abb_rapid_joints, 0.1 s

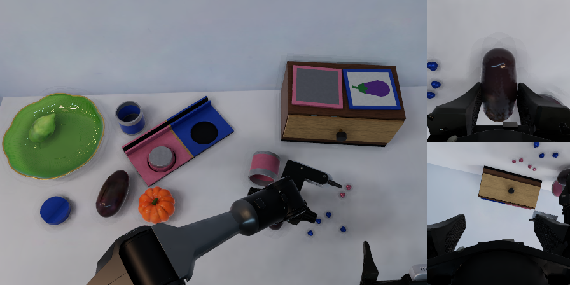R joints -2 1 2 -4 19 -8, 176 -311 163, 96 -7 -28, 0 98 -22, 100. L joints -58 134 -107 13 51 -41, 304 -133 33, 29 -13 -95, 43 90 1, 41. Camera 3 2 855, 49 1 -87, -1 -100 -2
T_ROB_R: MoveAbsJ [-2.4,1.0,2.2,-3.7,18.8,-8.1], vmax, fine, tool0;
T_ROB_R: g_MoveTo 99.8;
T_ROB_L: MoveAbsJ [-58.2,134.3,-107.2,13.2,51.2,-40.6], vmax, fine, tool0;
T_ROB_L: g_MoveTo 41.4;

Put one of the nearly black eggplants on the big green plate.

T_ROB_L: MoveAbsJ [-57.4,128.7,-107.3,12.1,54.4,-35.2], vmax, fine, tool0;
T_ROB_L: g_MoveTo 27.4;
